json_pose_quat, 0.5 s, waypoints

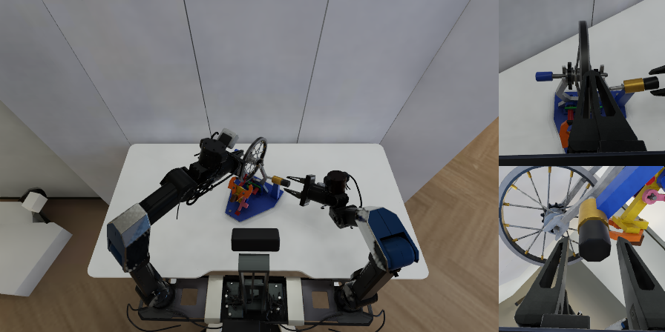R 334 -120 156, 50 82 -29, -70 18 -69, 41. L 347 46 318, 76 -48 -43, -53 -85 2, 0. Camera -139 4 951, 57 2 -82, 2 -100 -1
{"right": {"position": [0.334, -0.120, 0.156], "rotation": [0.590, -0.636, 0.492, 0.066], "gripper": 0.041}, "left": {"position": [0.347, 0.046, 0.318], "rotation": [0.154, 0.814, -0.228, 0.512], "gripper": 0.000}}

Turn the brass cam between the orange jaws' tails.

{"right": {"position": [0.326, -0.135, 0.160], "rotation": [0.590, -0.636, 0.493, 0.066], "gripper": 0.042}, "left": {"position": [0.347, 0.046, 0.319], "rotation": [0.154, 0.814, -0.230, 0.511]}}
